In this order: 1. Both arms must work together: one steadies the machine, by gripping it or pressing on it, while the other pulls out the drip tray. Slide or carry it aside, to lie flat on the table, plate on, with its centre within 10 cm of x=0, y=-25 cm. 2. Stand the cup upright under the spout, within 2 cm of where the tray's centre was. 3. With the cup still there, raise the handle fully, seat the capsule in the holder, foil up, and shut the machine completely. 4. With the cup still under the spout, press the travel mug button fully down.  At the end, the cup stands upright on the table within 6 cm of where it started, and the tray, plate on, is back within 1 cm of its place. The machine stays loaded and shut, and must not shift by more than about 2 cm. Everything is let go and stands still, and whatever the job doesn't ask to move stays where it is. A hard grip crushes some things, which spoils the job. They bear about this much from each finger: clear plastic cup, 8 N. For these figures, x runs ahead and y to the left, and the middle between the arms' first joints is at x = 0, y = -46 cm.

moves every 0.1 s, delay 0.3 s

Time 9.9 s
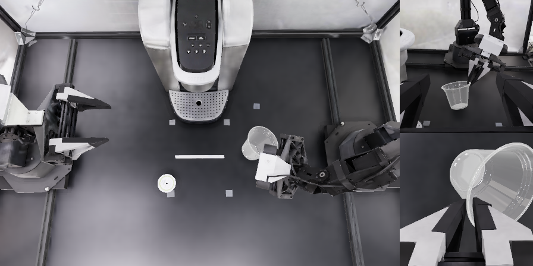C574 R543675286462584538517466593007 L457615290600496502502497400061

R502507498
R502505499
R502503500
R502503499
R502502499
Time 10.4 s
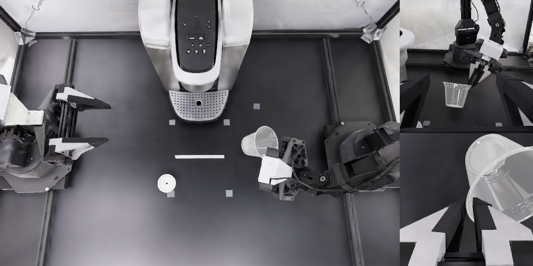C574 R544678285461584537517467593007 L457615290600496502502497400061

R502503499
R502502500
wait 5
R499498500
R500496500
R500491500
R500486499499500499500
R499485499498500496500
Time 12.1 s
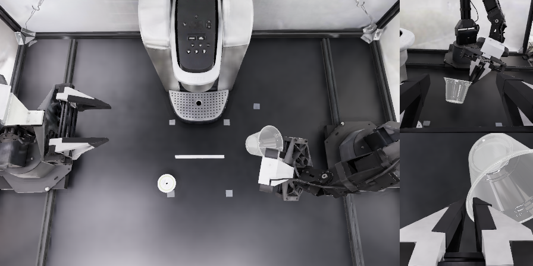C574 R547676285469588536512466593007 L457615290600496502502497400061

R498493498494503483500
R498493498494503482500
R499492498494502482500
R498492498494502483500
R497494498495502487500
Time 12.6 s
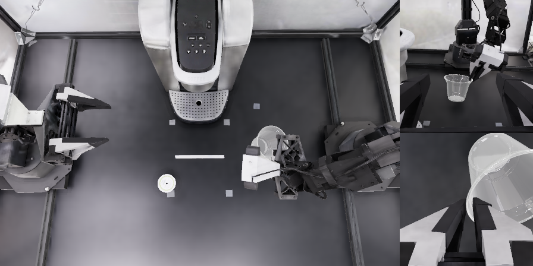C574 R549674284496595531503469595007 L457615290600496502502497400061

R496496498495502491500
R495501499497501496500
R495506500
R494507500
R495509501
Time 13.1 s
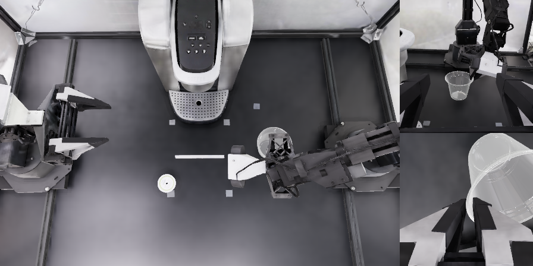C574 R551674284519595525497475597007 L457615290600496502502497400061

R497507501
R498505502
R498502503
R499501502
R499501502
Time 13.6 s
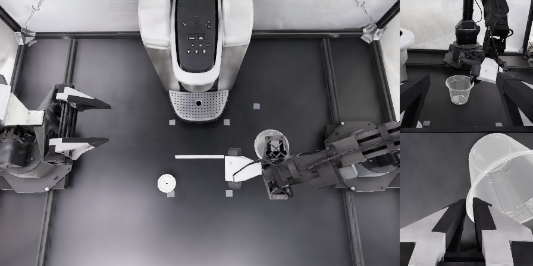C574 R550677283519595524497476597007 L457615290600496502502497400061

R499500502
R499500502
R499501503
R499501502
R499500502
R499500502
R499500503
R499500502
R499500502
R499500502
R499500502499501500516 L505505500505500505479
R499500502499501500516 L509510500510500509479
R499500501500500500509 L520521501522502520488
L527528502530504528500
R499496499 L532534504537507534500
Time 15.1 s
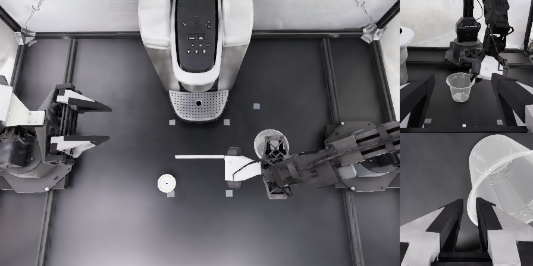C574 R549678283519595523498477597017 L458617290600499502502501400047

R499492498 L533536505539509536500
R497484497 L533536504539513537500
R494476495 L532534502538515537500
R492467494 L531533502537517537500
R492462493 L532531503537518536500
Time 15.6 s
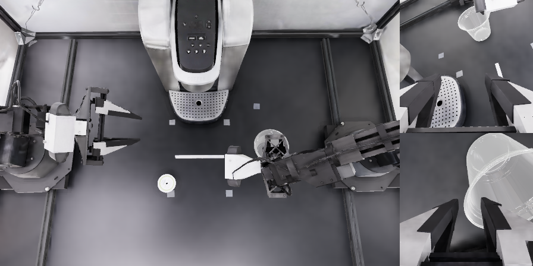C574 R550678284520595524498476597021 L470631293590544504482546413041

R491454501497502509500 L531529508537518536500
R489449509495504516500 L530527514537516536500
R486445524494508527500 L528525522536514537500
R484443536494512535500 L527523528536513538500
R483443544496514539500 L526521532534510539500
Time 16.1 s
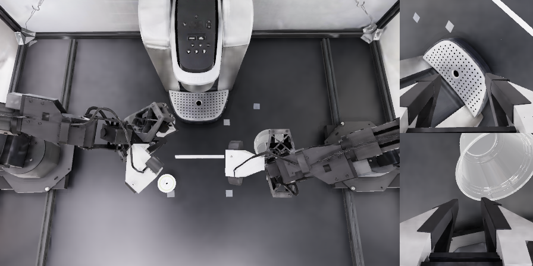C574 R549664284517596522500478597021 L483649296553581523430558458041

R485445547499514539500 L526519533532508538500
R486446547502513536500 L520518536525505530500
R486446547504512535500 L516517538518503522500
R486446547506511532500 L509512539510501511500
R486445548507511530500 L503509539504499504500
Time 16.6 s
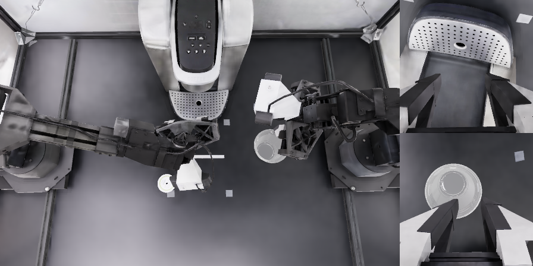C574 R542640300470594518527491596021 L494664309508580559401514496041

R485444548509510528500 L502501527
R484440548510510527500 L502494515
R485440544511509524500 L501490505
R486443542511508522500 L502488501
R490457530509505516500 L501488501
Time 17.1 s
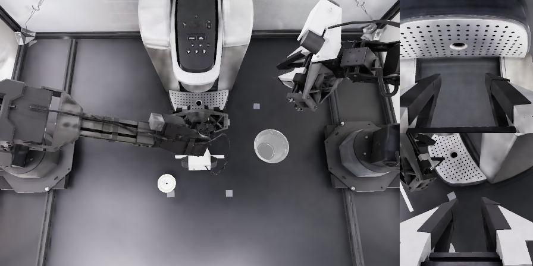C574 R537618321437570534546499589021 L497673323496574567400497497041

R492470520506503510500 L501488501
R494482509504501505500 L501488501
R494488504502500503500 L500488501
R496491503 L501489501
R496491502 L501490500
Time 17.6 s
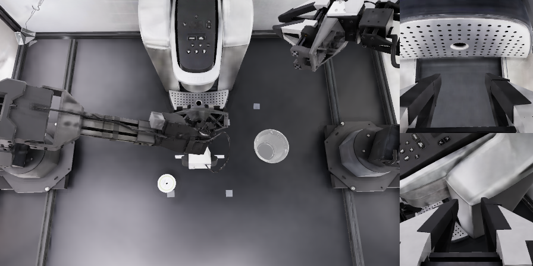C574 R534602335427550547555500584021 L497674324497574567400498498041

R496491502 L501492500
R496491501 L501495500
R497494501 L501497500
R498496500 L501498500
R499498500
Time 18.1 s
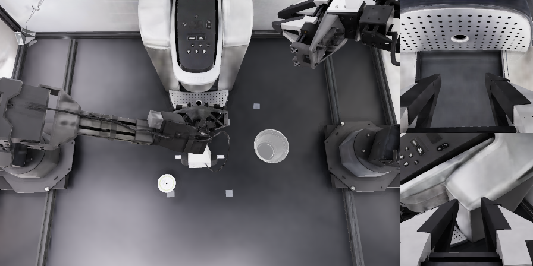C574 R533600336427548548555500584021 L497671324498573568400499498041

hold
hold
hold
hold
R495503505 L500503504
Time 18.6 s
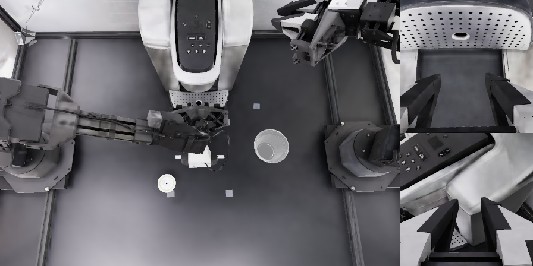C574 R533599336426547548555500584021 L497671324498573568400499498041

R491507510 L501505508
R482514523 L502511518
R474520532 L503516528499501500500
R470525539 L503523535
R469525539 L503525537
R476522531500502501500 L503527533
R483521523 L503527529499501502500
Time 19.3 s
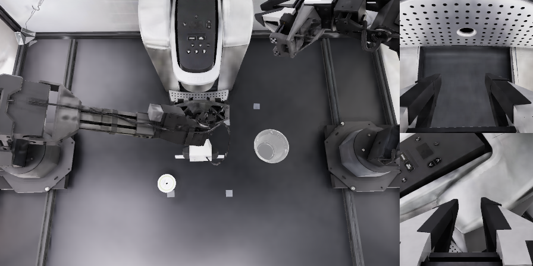C574 R525605344426548548554499584021 L499672330500574568400501499041

R491517511 L501528521498501502500
R497513505 L500527514497500501500
R501511500 L500525506497500501500
R503511499 L499523502497500502500
R503511499 L498518501
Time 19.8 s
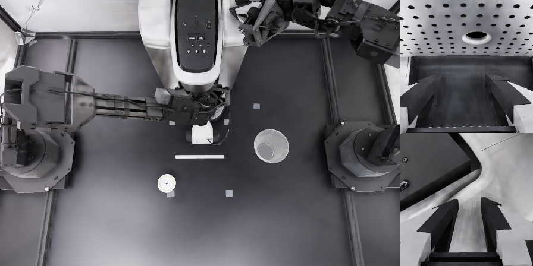C574 R516614355427547549555499583021 L500681342500575567400501500041

R503510499 L497514502
R503510499 L497511502
R504510499 L498509501
R504510499 L497509501
R503509498 L497509501
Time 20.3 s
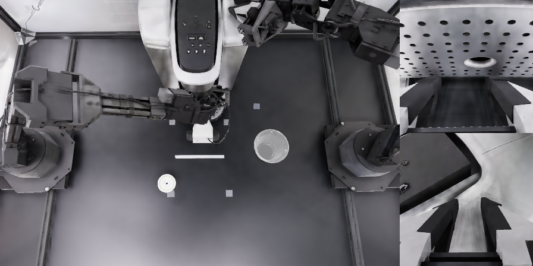C574 R516614356426545549555499583021 L501685343500576565400500500041

R503508499 L498507502
R502508499 L497506501
R503508499 L498506501
R503508499 L498506501
R503508499 L498506501
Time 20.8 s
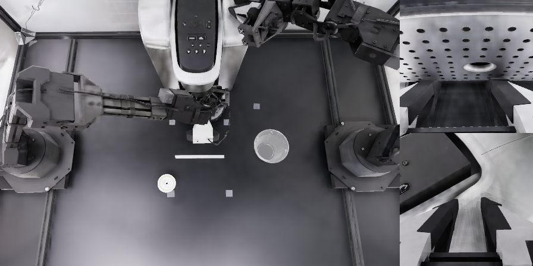C574 R516614356425544550555499583021 L501686343500576565400500500040

R503508499 L498506501
R503508499 L497506501
R503508499 L497506501
R503508499 L498506501
R503508499 L498506501
R503508499 L498506501
R503508499 L497506501
R503507499 L498505501
R503508499 L498506501
R503508499 L498507499498500500500
R503508499 L497508498
R503508499 L498511493495500501500
R502508499 L498512488493500501500
R502508499 L497513483491499501500
R503508499 L498513477489499500500
R503508499 L497513473488499500500
R503508499 L498513466486499500500
R503508499 L498511463486500501500
R503508499 L499511457486500501500
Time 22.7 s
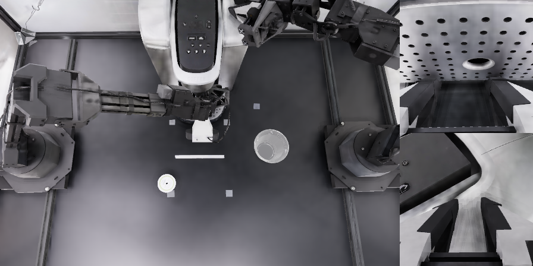C574 R516614356425544550555499583021 L500687343500580559400500500040

R503508499 L501511457488501501500
R503508499 L501511459490501501500
R502509499 L500506475495502502500
R502508499 L498504488
R503508499 L497504493
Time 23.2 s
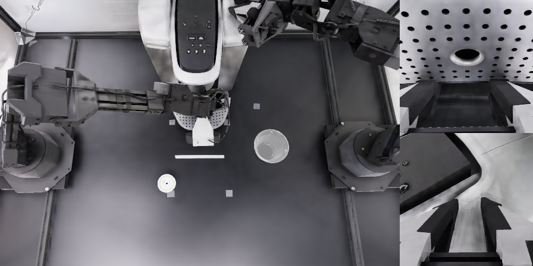C574 R516614356425544550555499583021 L500688335500588547400501498040

R503508499 L498503494
R503508499 L498503495
R503508499 L498503495
R503508499 L498502496
R503508499 L499502496
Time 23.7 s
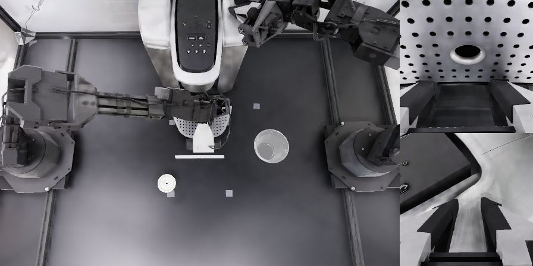C574 R516614356425544550555499583021 L500689332500590544400500499040

R502508499 L500501497
R503508499 L500501497
R503508499 L500500497
R503508499
R503508499
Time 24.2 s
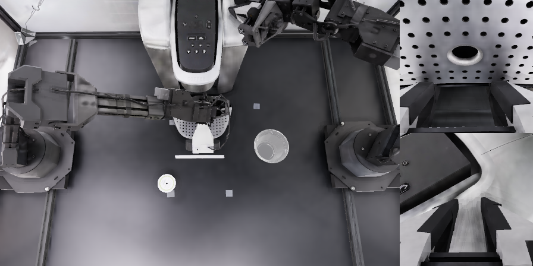C574 R516614356425544550555499583021 L500689331499590544400499499040

R503508499
R503508499
R503508499
R503508499
R502508499
R503508499
R503508499 L500495501501500500515
R503508499 L500490501503500499515
R503508499 L505481501505504499509
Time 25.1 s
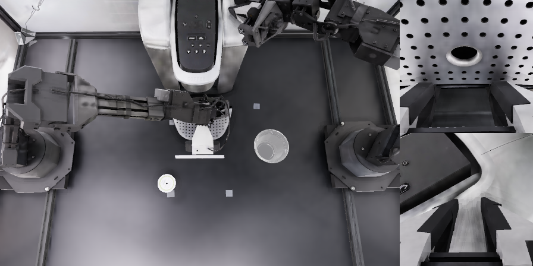C574 R516614356425544550555499583021 L500690330499590544400499499040

R503508499 L510472502507508498500
R503508499 L526472501506519497500
R503508499 L539477500504529497500
R503508499 L551482499502537496500
R503508499 L556487498501540496500
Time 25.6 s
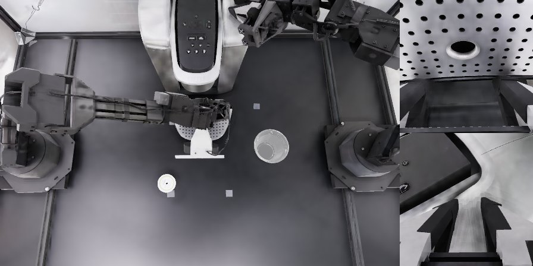C574 R516614356425544550555499583021 L501687329501588548400497508054

R503508499 L550495498500535497500
R503508499 L541500500499529497500
R502507499 L523508504497516499500
R503508499 L511514507495506501500
R502508499 L502515507495501502500
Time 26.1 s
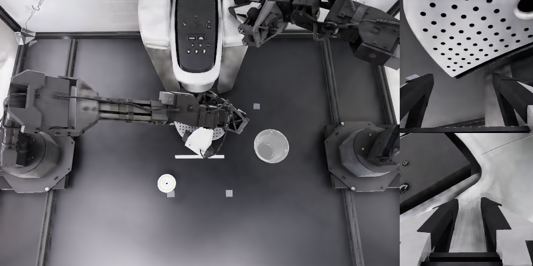C574 R516614356425544550555499583021 L521683324528587540421497562054

R502509499 L498513507496499502500
R503508499 L492507505497498501500
R503508499 L487503502
R503508499 L481500498499499501500
R503508499 L478496496498499501500
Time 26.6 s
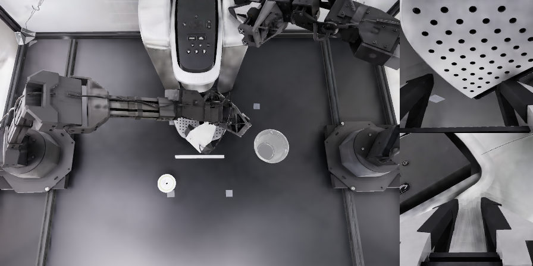C574 R516614356425544550555499583021 L524690324530590531429499570055

R503508499 L475492493496499501500
R503508499 L470492490494499503500
R503508499 L465493489492498506500
R502509499 L462493489491499508500
R503508499 L459494489490498510500
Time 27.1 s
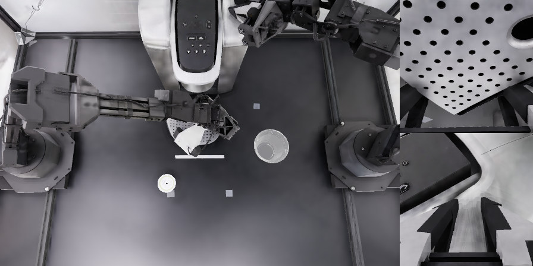C574 R516614356425544550555499583021 L514692321525593527429499570055

R503508499 L457495488489498511500
R503508499 L456495490490498509500
R503508499 L456496491491498508500
R503508499 L458496491494497504500
R502509499 L459496492497497502500
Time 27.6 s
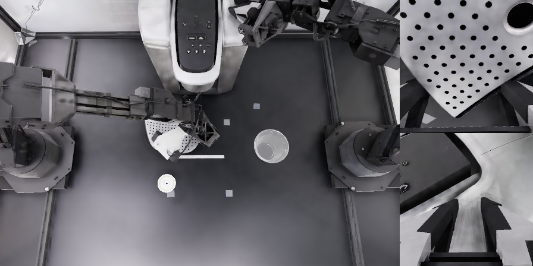C574 R516614356425544550555499583021 L497692313511598513430499571055

R502508499 L468497495
R503508499 L477497497
R503508499 L488498500
R502507499 L494499501
R503508499 L498499502
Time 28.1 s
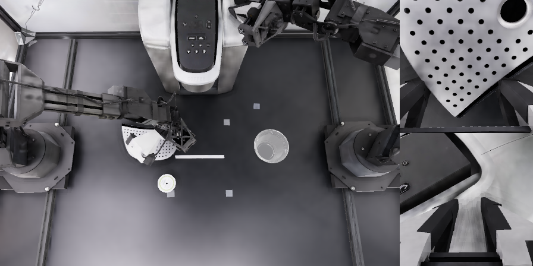C574 R516614356425544550555499583021 L481691308506600506429500571055

R503508499 L498499502
R503508499 L499499503
R503508499 L499499502
R503508499 L499499502
R502508499 L499499502
R503508499
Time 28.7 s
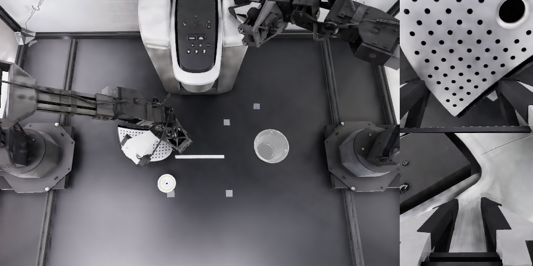C574 R516614356425544550555499583021 L478691307506600506429500570056

R503508499
R503508499
R503508499
R503508499
R502509499
R503508499
R505504498 L503499503
R507499496 L506498504
R513491488 L512490506
R517481480 L517483507
R522481464499499500500 L515474504499500499500
R524483448500497501500 L512466502499499498500
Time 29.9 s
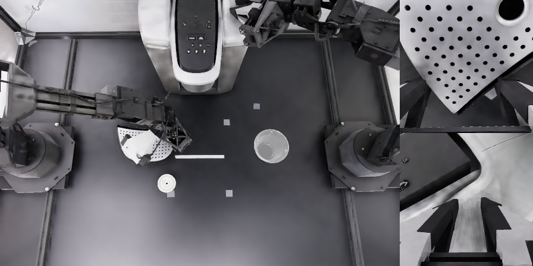C574 R517614355426546549555499583021 L479690308505600506428500569056

R524493435500493500500 L508466494493489491506
R523502430500491498500 L507469487488479485506
R522515432498489495500 L502479481481465479500
R520526434497488492500 L499487475477458476500
R519539441497489488500 L497491473474452476500
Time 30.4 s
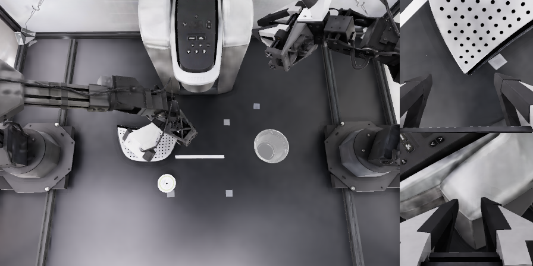C574 R528612337427550546554502584021 L483678308510599502422507562059

R517547446498489485500 L497492473473451477500
R516553450501489481500 L496493471472450479500
R516554451503488480500 L496493469472450480500
R516555451506487478500 L495493467471450481500
R516557452508486477500 L493493468471450482500
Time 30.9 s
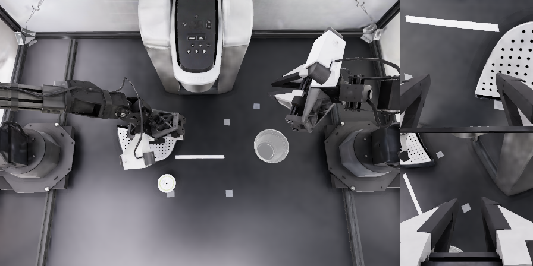C574 R536628310430564532541500591021 L481672298548587488413547490060

R515557455512486477500 L492493468470450483500
R515556457515486478500 L491493468470450485500
R512550468514488483500 L489493468471450486500
R508545478512490489500 L488494469472448487500
R504533490507495495500 L487501471477452489500
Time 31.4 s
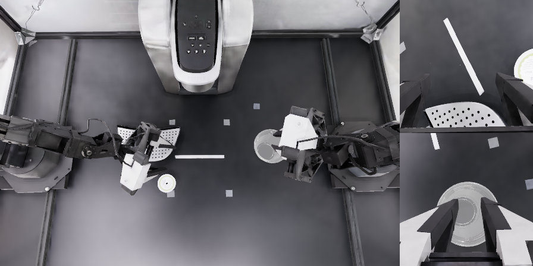C574 R543654289451582528521480596021 L479668283576565503467542415060

R501523495503496498500 L488505473481456491500
R500511498 L493515481489471494500
R500504499 L496523488495483497500
L500521495500493499500
L502515496
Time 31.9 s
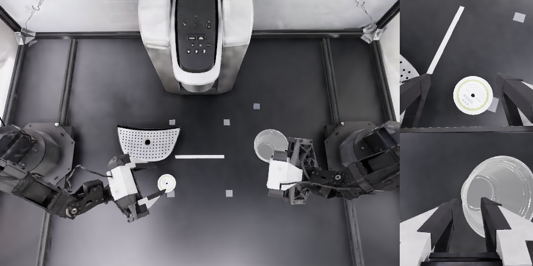C574 R546671282460585533509467594021 L473667270573558535541503409060

L503507496
L503503496
L503501497
L503501496
L503501496
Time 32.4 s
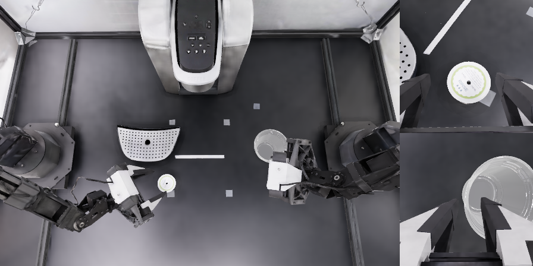C574 R546672282459585533508467594021 L472673269570559541552499414060

L503501496
L503500497
hold
hold
hold
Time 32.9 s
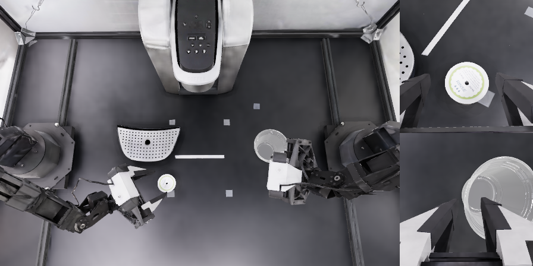C574 R546672282459585533508467594021 L472673268570558541551500414060

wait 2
R500502501 L499504500
R500506502 L498509498
R500513504 L498517498
R500518506 L497525499
R500519508 L499525502
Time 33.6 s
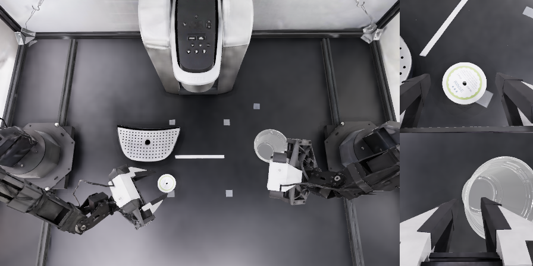C574 R546672282459585533508467594021 L473674268570558541551500414060

R499518509 L501523504
R499512507 L505516508
R500508505 L508510511
R501505505 L510505513
R501503504 L510501510
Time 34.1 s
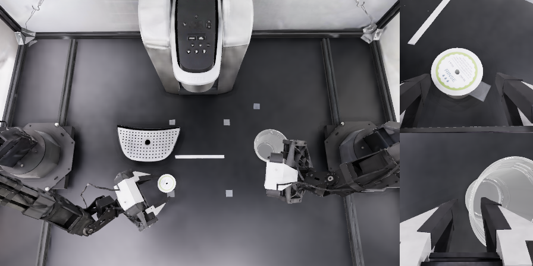C574 R546678283458585533507467594021 L474683266571557540550500413060

R501502504 L506501507
R501502504 L503500505
R501502504 L501500504
R500501503 L500500504
L500501505
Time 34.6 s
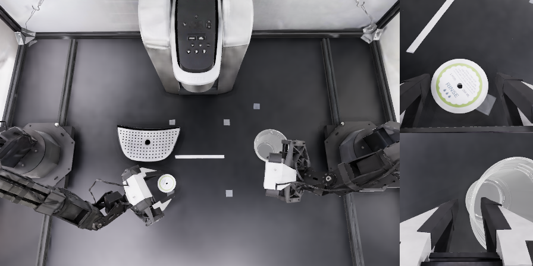C574 R546679283458585533507467594021 L477684269571558541550500413060

L500500504
L500500503
hold
hold
hold
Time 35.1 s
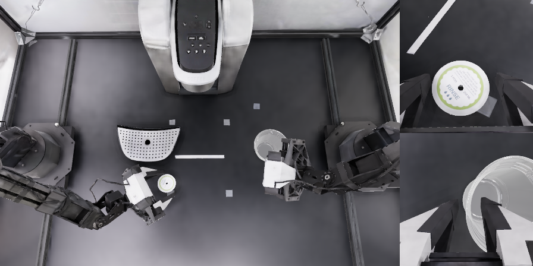C574 R546680284459585533508467594021 L477684269571558541550500413060

hold
hold
R501500500500500500486 L500500500499500500485
R500500500501500500486 L500500500499500500485
R500500499500500500493 L500499501500500500491
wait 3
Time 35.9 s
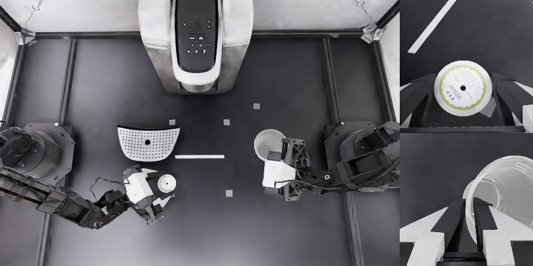C574 R546680284459585533508467594008 L477685270570558541550500414050

L499500500500500500506
hold
L499499501
L499497500
R500499500 L498486500
L497475498
R500494500 L494463500502500499500
R499489500 L493455500503501499500
R496482500 L488452508507501499500
R492476501 L485452516511501499500
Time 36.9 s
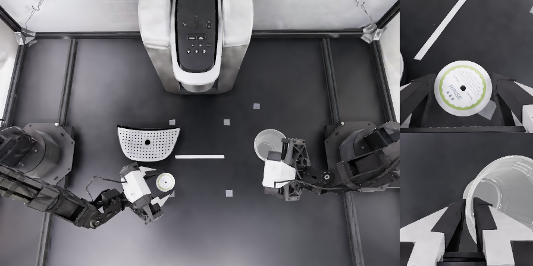C574 R546680284459585534508467594008 L477678270570558542551500414050

R478479505 L483452524513500499500
R466483511 L481453528515500499500
R453491519 L481453530515499499500
R444496523 L481453530514497499500
R439499525 L483457529512496500500
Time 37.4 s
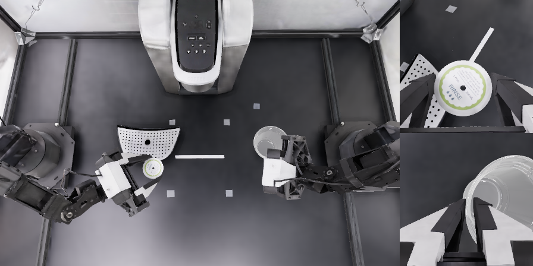C574 R543674286460585534506466594007 L471656278571550549550512414050

R438499525 L484460528511495500500
R438499525 L490472519508496500500
R438498525 L495483511505497501500
R441498525500501503500 L500492503
R444497526500501503500 L503495499
